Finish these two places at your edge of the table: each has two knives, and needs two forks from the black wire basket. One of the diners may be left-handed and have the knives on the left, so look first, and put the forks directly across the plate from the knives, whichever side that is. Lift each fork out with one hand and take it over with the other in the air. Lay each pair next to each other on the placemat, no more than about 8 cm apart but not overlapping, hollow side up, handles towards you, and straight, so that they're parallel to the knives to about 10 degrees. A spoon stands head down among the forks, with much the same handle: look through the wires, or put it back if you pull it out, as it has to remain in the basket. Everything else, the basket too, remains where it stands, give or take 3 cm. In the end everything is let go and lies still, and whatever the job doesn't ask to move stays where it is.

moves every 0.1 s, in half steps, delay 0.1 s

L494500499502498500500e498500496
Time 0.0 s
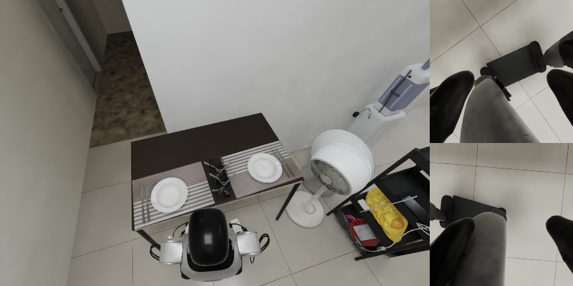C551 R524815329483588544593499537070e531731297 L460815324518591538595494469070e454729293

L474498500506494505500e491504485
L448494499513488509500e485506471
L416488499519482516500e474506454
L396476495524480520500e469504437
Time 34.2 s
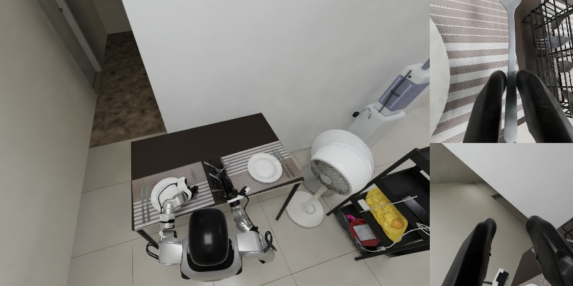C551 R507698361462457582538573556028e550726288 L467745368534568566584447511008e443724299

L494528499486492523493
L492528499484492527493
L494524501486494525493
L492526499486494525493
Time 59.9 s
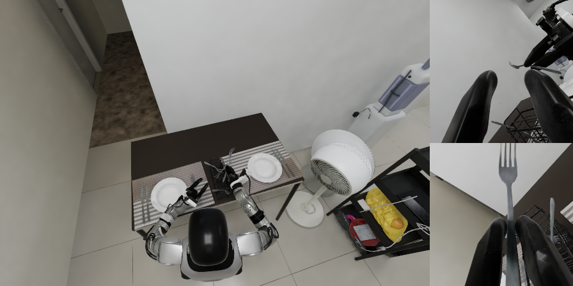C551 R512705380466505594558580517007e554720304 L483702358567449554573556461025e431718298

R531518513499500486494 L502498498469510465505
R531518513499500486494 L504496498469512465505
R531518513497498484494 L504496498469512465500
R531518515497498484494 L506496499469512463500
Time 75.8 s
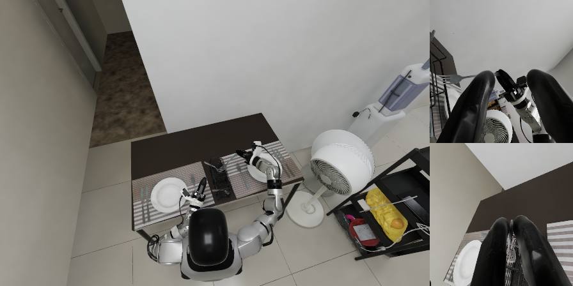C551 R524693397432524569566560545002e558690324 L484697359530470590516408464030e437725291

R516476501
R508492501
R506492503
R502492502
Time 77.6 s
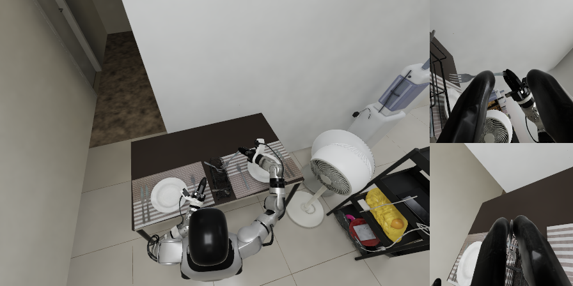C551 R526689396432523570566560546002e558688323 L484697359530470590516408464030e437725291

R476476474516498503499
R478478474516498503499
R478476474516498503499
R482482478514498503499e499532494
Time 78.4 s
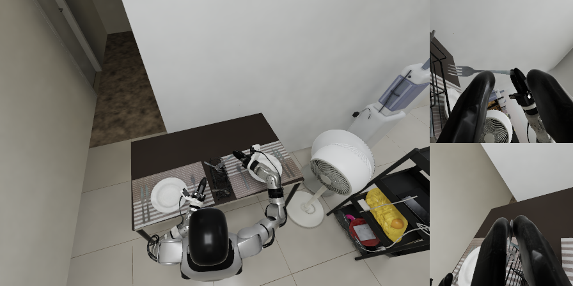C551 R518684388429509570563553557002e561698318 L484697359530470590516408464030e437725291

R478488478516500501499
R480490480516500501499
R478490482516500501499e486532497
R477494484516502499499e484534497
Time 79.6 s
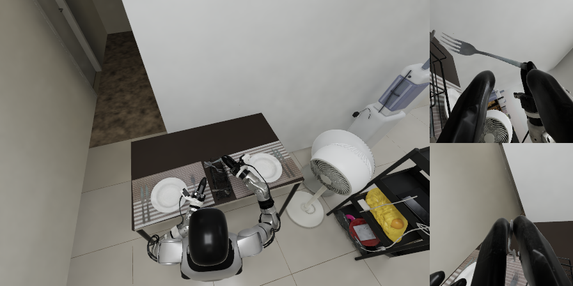C551 R505679378428486568561536571002e556710315 L484697359530470590516408464030e437725291

R471508485514500499499 L496502504498500496500
R469508485514500497499 L492506505497498492500
R467510485516500497499 L489510509495498492500
R467510485516500497499 L481514512491494487500
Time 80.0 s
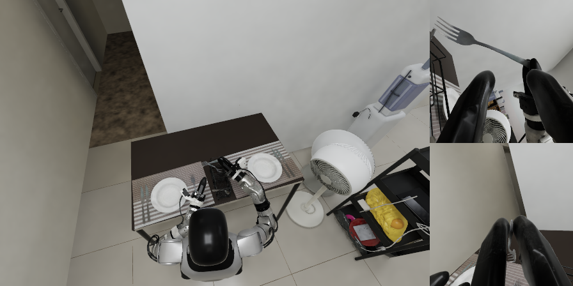C551 R500679375428478566561528575002e553714314 L483697359530470591514407465030e438725291

R467510485516500497499 L475518516487492483500
R467510485516500497499 L470520517486490481500
R467510485516500497499 L469516515484492478500
R467512485516500497499 L465512513482492476500
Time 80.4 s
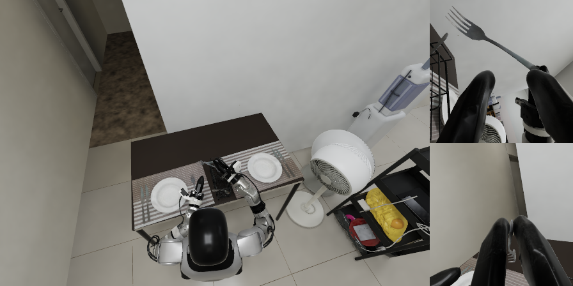C551 R495679373428472564561519577002e550717314 L480699362524473593506404471030e439726290

R467510485516500497499 L465510511482492474500
R467512483516500497499 L465502509480490474500
R465510483516500497499 L465498507478490474500
R465512483516500497499 L465490505480492474500
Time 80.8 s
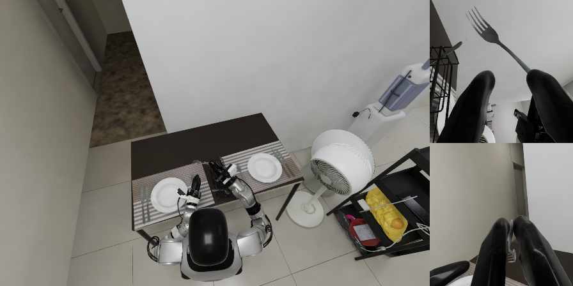C551 R490679371428466561561512578002e547719313 L475701364517480597496402481030e440726289

R465512483516500497499 L470486503482492474500
R469514485514500497499 L474484502482494476500e521506508
R477512488508500497499 L480488500487494483500e520506504
R479512490508500497499 L482486500491496489500
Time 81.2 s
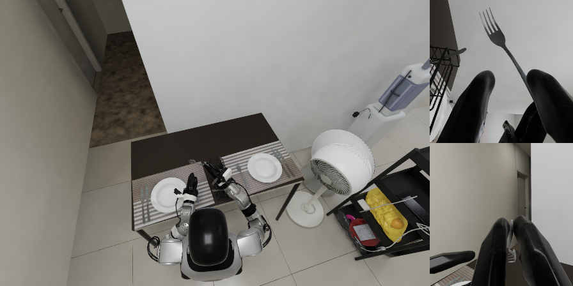C551 R485679368428460557561503579002e544721313 L470699364509491599480402493030e442727291

R477512488508498499499 L484490499489496491500
R477512488510498499499 L484486499489496487500
R479512488508498499499 L484488499489494487500
R479512488508500497499 L486490499489494489500
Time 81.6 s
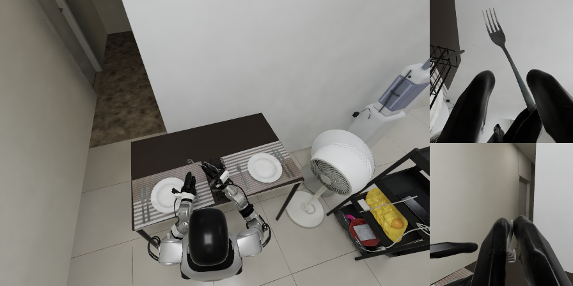C551 R482679366428457554561497579002e542722313 L467697364506498600473404499030e444727294

R483512490 L490492499493496491500
R485512491504500498499 L490494499493496493500
R485510491504498498499 L490494499493498491500
R485510491 L492492499493498491500
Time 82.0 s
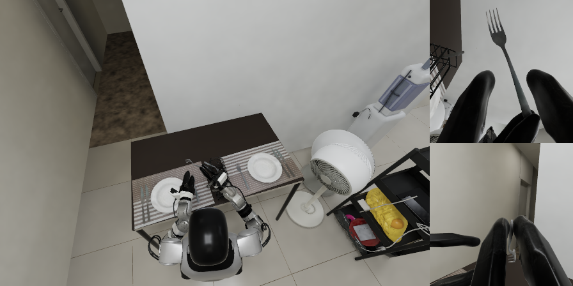C551 R480680365427455552561492579002e541722313 L466695364504503600467406504030e446726297

R485510491504498498499 L492494501493498491500
R485508491 L494494501493496493500
R485508491504500498499 L492494501491496493500
R487508493 L494496499494498495500
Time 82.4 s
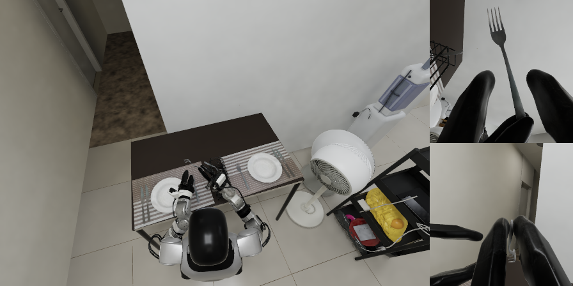C551 R479680364427454550561490579002e540723312 L465694364504506600463407507030e447725299

R489508493 L494500501493498493500
R489508491502498500499 L496500502491498493500
R489506491 L496496502491498493500
R487506491502498500499 L496500504489496493500
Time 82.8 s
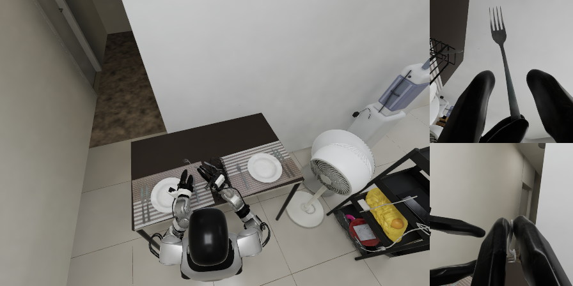C551 R477680363427453549561488579002e540723312 L464693364503511599458410511030e449724302

R487508491502498498499 L495502506487496491500e523494516
R489508493 L495504506490496495500
R489506493502500498499 L495504506490496495500
R487506491502500498499 L497504506488498495500
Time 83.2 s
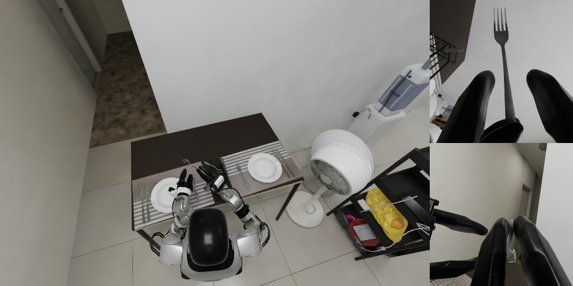C551 R477680363426452548561486578002e539723312 L463693365502517599453413516030e452723305

R489506491 L500504504492498495500
R489504491502498500499 L500506504492498497500
R489504491 L502506504492498497500
R489506493 L502504504494500497500
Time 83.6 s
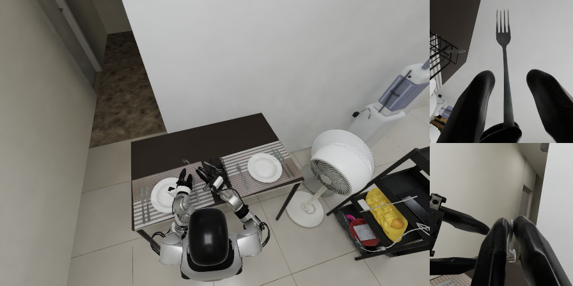C551 R476680362426452548561484578002e539723312 L463693365501520598451415518030e453722307

R491506493502498500499 L500504502e516504497
R493504493 L502504502e514504495
R493504493 L504504502
R492506495
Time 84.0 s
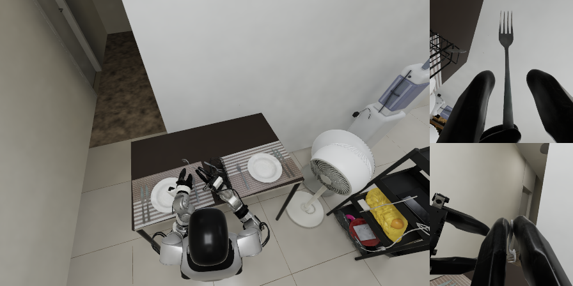C551 R476680362426451547561483578002e539723312 L463693366501522598449416519030e456722307

R494504495 L506502501
R496504498 L504502500
hold
hold
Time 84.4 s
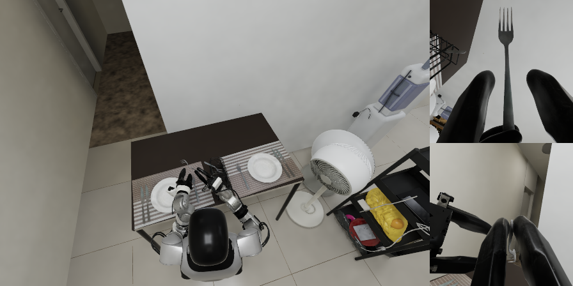C551 R475681361426451546560483578002e538724312 L463693366501522598449416519030e455722307

hold
hold
L502502504
L501502508
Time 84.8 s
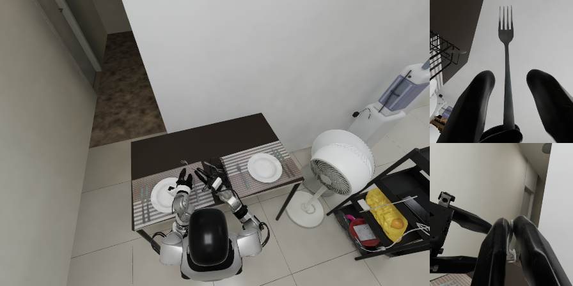C551 R474681361426451546560483578002e538724312 L463693366501522598450416520030e455722307

L501504514
L501504516500498498500
L498502518
L497500516
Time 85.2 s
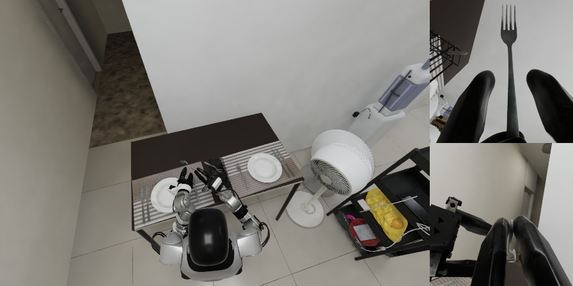C551 R474681361426451546560483578002e538724312 L463694368502523597450416521030e456722307

L497500516e512500501
L497500514e514500501
L497500512
L495502510
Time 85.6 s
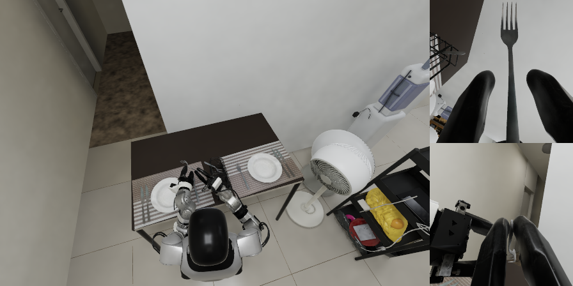C551 R474681361426451546560483578002e538724312 L464695371501523597449416520030e457722307

L495502510500496500500
L497500510
L497498510
L497496508
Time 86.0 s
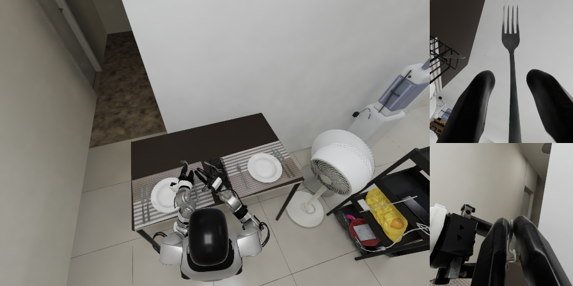C551 R474681361426451546560483578002e538724312 L463696372500523597450416520030e458722308

L497498508
L497498508
L499496510
L499496508
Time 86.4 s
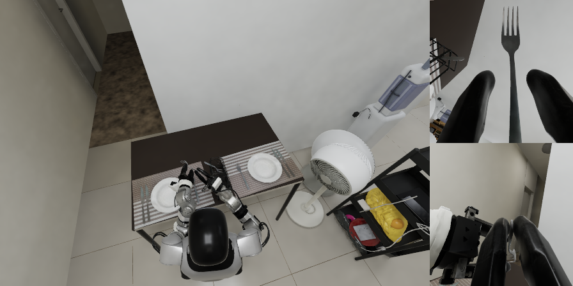C551 R474681361426451546560483578002e538724312 L463696374500524597449416520030e458722308

L497496508
L497496508
L497496508
L500494504
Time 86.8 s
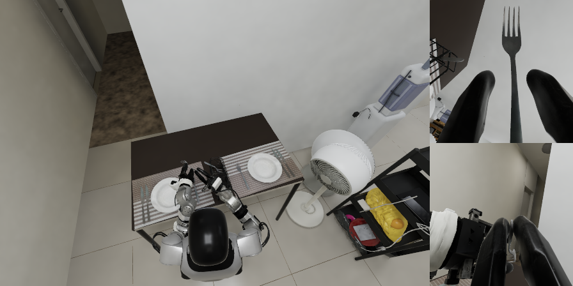C551 R474681361426451546560483578002e538724312 L463697375500524597449416520030e458722308

L500494502
L498492500
L498492500
L498492500
L498494500502498498470
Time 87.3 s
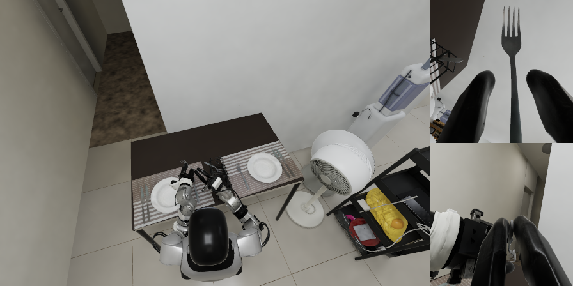C551 R474681361426451546560483578002e538724312 L463697375500524597449416520030e458722308

L498496500502500498470
L498498500502500498484
L500498500500500498495
L500500500500500498495
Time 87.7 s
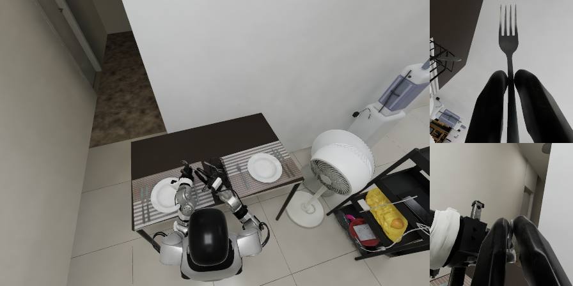C551 R474681361426451546560483578002e538724312 L463696375500523597449416519006e458722308

L498500500500500500495
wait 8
R502500500500500500521
R502502500500500500521
R507504495500500500515
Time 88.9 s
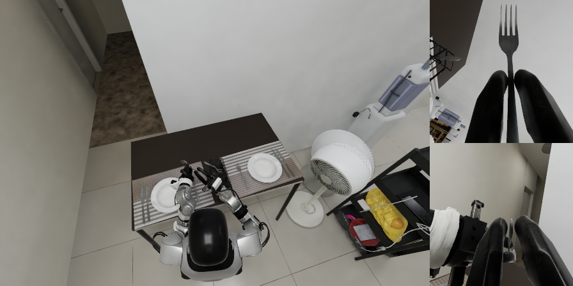C551 R474681361426451546560483578013e538724312 L463696375500522597448417519006e458722309

R513506493
R519508488502500498500 L500504500
R524508484506500497500 L498504502500500504495
R528510482506502497500 L498504502499500506495
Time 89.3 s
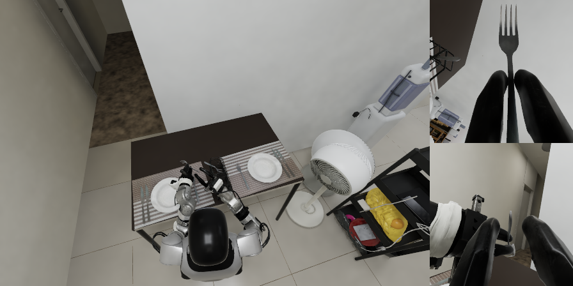C551 R476683361426453547560483578021e540724310 L463696375500522597448417519006e458722308

R526506482506502497500 L498504504499502508495
R524508482513502489500 L493512505499504516495
R524508482520504482500 L489518509500506524495
R524512484524506476506 L489524511499506530495
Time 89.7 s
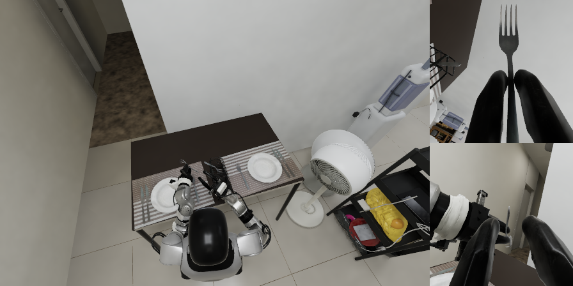C551 R480686358424454546560479577021e544724307 L462696376499522598453414519006e456722308

R522512482524506474506 L493526513499508534495
R522514482524504474505 L497528512497508534495
R522516482522504476500 L501530512495508534495
R524516484522504478500 L505532510493508532495
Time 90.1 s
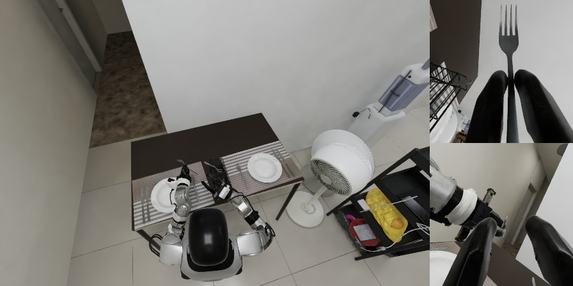C551 R483689355418461543557460572027e550722304 L459701378498522597471407521006e450723305

R524518484522506478500 L505534510493506532495
R521516486522504478500 L505534508493506530495e497506490
R521518486522504478500 L505532508493506530495e499506490
R521518486520504480500 L503530508493504530495
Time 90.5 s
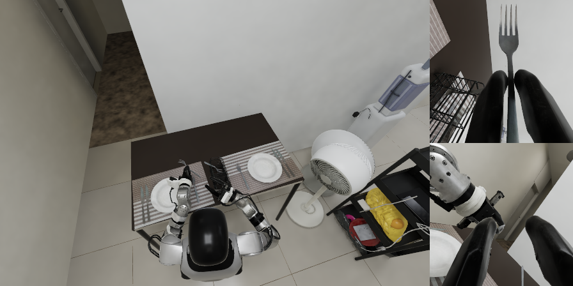C551 R487694352414469540551442564028e555720301 L460707379498526596492404526006e447723304

R523520486518506479500 L501528508495504530495
R523520488518506479500 L504530504493504530495
R523518488520504480500 L506532505493504530495
R521516488520504482500 L508530505492504525495
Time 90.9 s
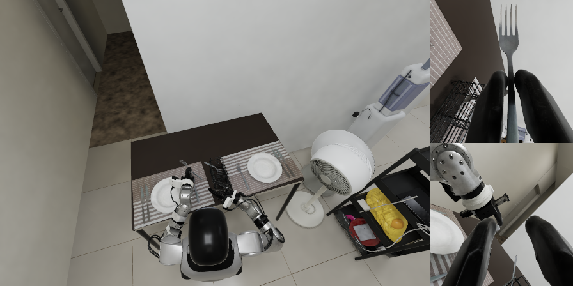C551 R490697350412475540545431557028e559718298 L461712380497529596508405529006e446724303

R519518490516504481500 L508530505492504525495
R519516492514504483500 L506530505492504525495
R519512494513504485500 L508528505494504526495
R517510493513504487500 L507526507494504526495
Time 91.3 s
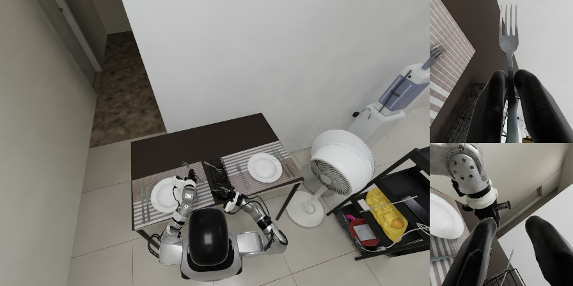C551 R493701348410481539538422549028e561717295 L463718381496534594523409534006e446723303

R514510495511504487500 L509524507494506526495
R514510495509504489500 L507522507492506525495
R512508495509504491500 L508524505492506525495
R512506495509502493500 L508524505492504525495
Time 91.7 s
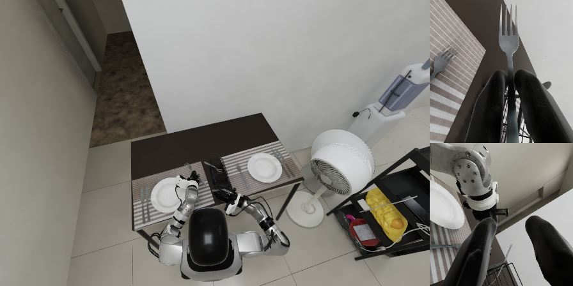C551 R495703347409486539532416544028e563715294 L465724381495539592537415538006e445723303

R510504495509502493500 L508526505492504525495
R510504497507502493500 L508524505492504523495
R512506499505504492500 L510526505492506523495
R510504497507502493500 L510524505492506523495
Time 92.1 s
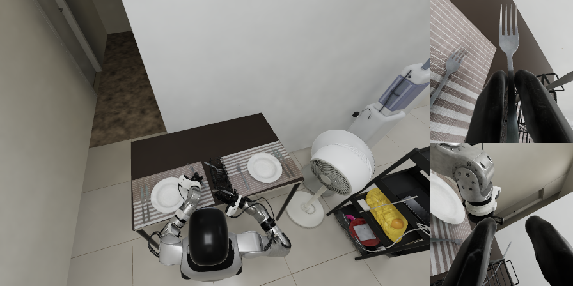C551 R496705346409488540528413540028e563715292 L467730382492544589552425541006e446722305

R508504497507502495500 L510524503490506523495
R508502497505502494500 L510524503490506523495
R508504499504502496500 L510524505490506523495
R508502499 L510526505490508525495
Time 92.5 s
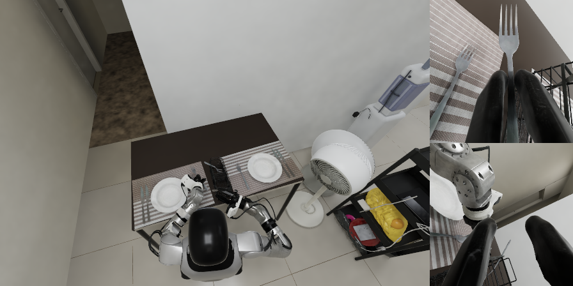C551 R497706345409490540526411537028e564714291 L469735382490549587564436543006e446721306

R506500501 L510526505490508525495
R506500503 L510526503490508525495
R506500503 L510524505490508523495
R506500503 L510524505490508525495
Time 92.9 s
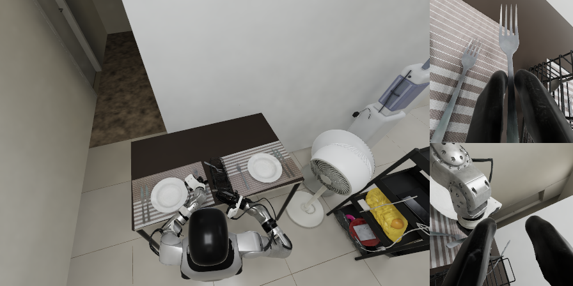C551 R497706345409490540525410536028e564714291 L471741382487553584575450543006e447720308

R504500502 L508526505488508525495
L506528503488510525495
L506526503488510525495
L508526503488512525495
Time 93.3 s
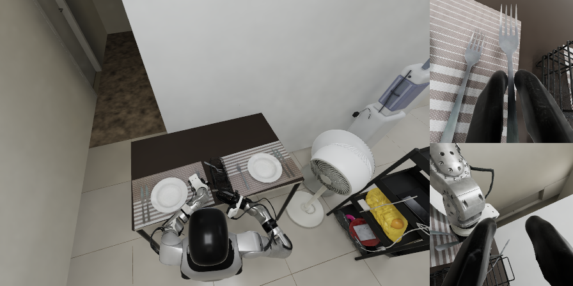C551 R498706345409490540525410535028e564714291 L472747382484558580584465542006e449719311

L508524505488512527495
L506526505488512527495
L504526504486512527495
L502528502486514527495
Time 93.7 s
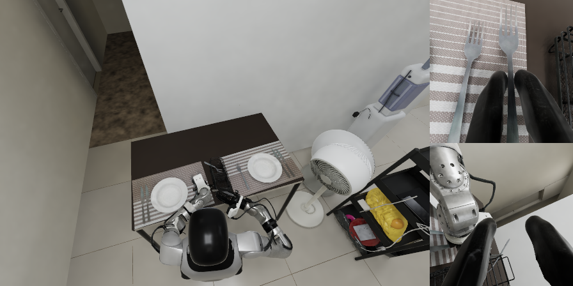C551 R498706345409490540525410535028e564714291 L474752381481562576591483537006e452717313

L502530502488512523495
L502530502490510517495
L502524504495506514495
L499514506499502510495
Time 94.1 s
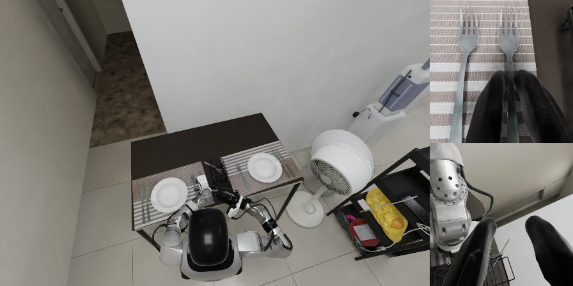C551 R498706345409490540525410536028e564714291 L474758381479566572595497531006e455716315

L499506506
L498502504500500502517
L498502502500500500517
L500500502500500500513
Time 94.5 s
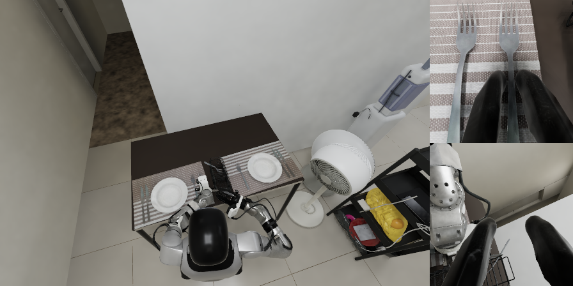C551 R498706345409490540525410536028e564714291 L474760381478566572595500530014e456716315

L500498504
hold
hold
hold
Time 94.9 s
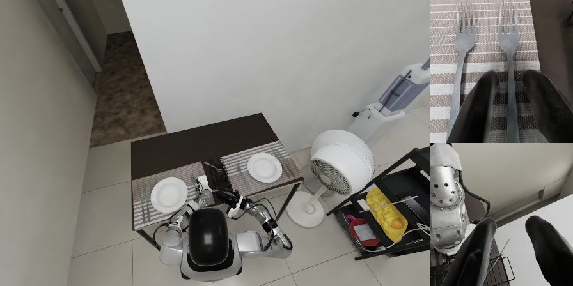C551 R498706345409490540525410536028e564714291 L474760381478565572596500530021e456716315

L500494500
L500490500
L504480498504500500500
L502470498506500501500
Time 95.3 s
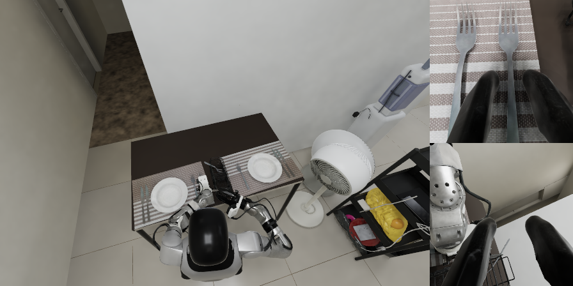C551 R498706345409490540525410536028e564714291 L474760381477566572596501530021e456716315

L502464498508500501500
L506462497510500501500
L507462495510500499500
L504462496510500501500
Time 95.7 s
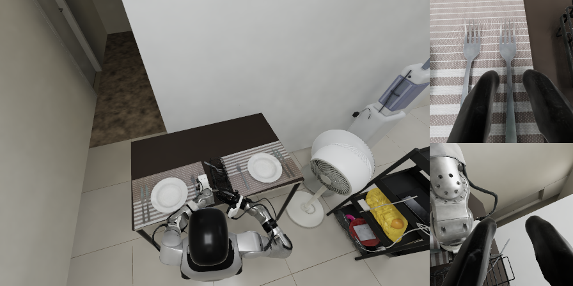C551 R498706345409490540525410536028e564714291 L474754381476562575595501530021e454716315

L502462496510500501500
L504470496508502501500e497508492
L502470496510502499500e493508489
L500466498510500497500
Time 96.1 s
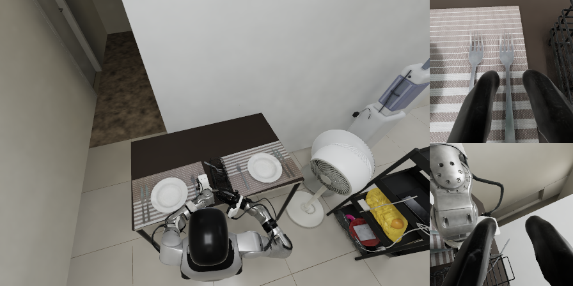C551 R498706345409490540525410536028e564714291 L475749380476558577596500530021e452716314

L504458500514502495500
L500460498513502493500
L500460498513502493500
L504458498513502493500
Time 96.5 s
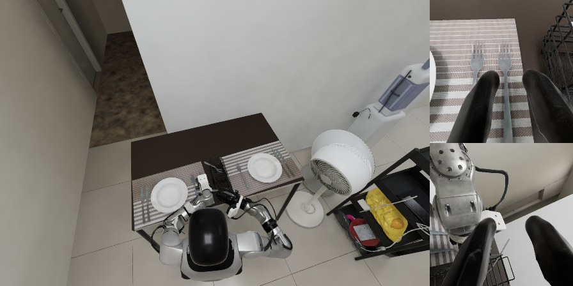C551 R498706345409490540525410536028e564714291 L475744379478554581596498528021e450717313

L502460496513502493500
L500464496513502493500
L500464500511502485506
L501462506510504479506
